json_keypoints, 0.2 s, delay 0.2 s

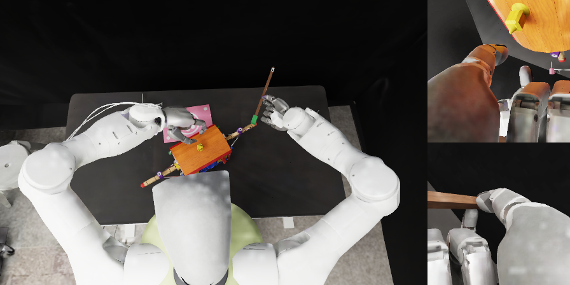R 587 -243 215, 73 68 -9, 9 3 100, 7, tips -36 -85 194, -35 -98 193, -20 -74 103, 1 -77 96, 20 -84 87. L 429 13 234, -27 -44 -85, 77 -63 8, 25, tips -45 75 198, -42 108 198, -20 74 102, 0 76 96, 18 82 86. Camera 58 -20 1217, 33 -2 -94, -3 -100 1
{"right": {"points": [499.2, -324.3, 225.4, 586.0, -243.6, 201.9, 588.3, -242.8, 228.5], "thumb": [-36.5, -85.5, 193.6], "index": [-34.5, -97.8, 192.9], "middle": [-19.8, -74.3, 102.7], "ring": [0.9, -77.1, 96.3], "little": [20.2, -84.1, 86.8]}, "left": {"points": [461.4, 66.5, 336.6, 446.3, -0.9, 235.9, 411.3, 27.6, 232.2], "thumb": [-44.7, 75.4, 198.4], "index": [-42.0, 108.4, 197.9], "middle": [-19.7, 73.8, 101.6], "ring": [0.2, 75.7, 96.3], "little": [17.6, 81.8, 86.1]}}

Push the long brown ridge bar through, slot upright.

{"right": {"points": [498.6, -319.6, 226.8, 585.9, -238.9, 208.1, 587.3, -238.3, 228.0], "thumb": [-36.5, -85.4, 193.7], "middle": [-19.7, -74.1, 102.8]}, "left": {"points": [478.4, 89.8, 324.4, 457.9, 5.3, 238.4, 417.6, 30.4, 236.4], "thumb": [-44.5, 76.0, 198.2], "index": [-41.9, 108.0, 197.8], "middle": [-19.6, 73.7, 101.6]}}
